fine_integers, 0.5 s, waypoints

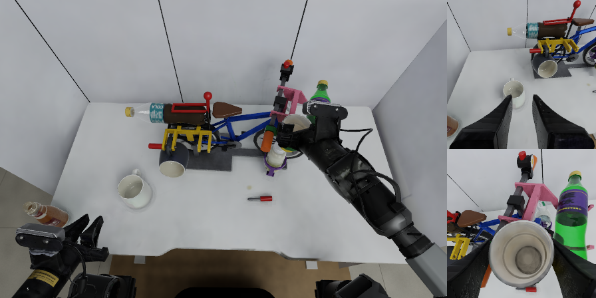R 349 -166 337, 80 18 -57, 6 -97 -22, 72. L 127 293 292, 87 -10 -49, -11 -99 1, 25. Camera 1 -6 850, 49 2 -87, 3 -100 -1
34914,-16611,33682,-25956,643,-13184,7247,12742,29252,29165,26504,-1466,15570,2509

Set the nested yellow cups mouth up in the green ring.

34703,-16496,32669,-25754,431,-13226,7152,12733,29181,29136,26522,-1469,15503,2562
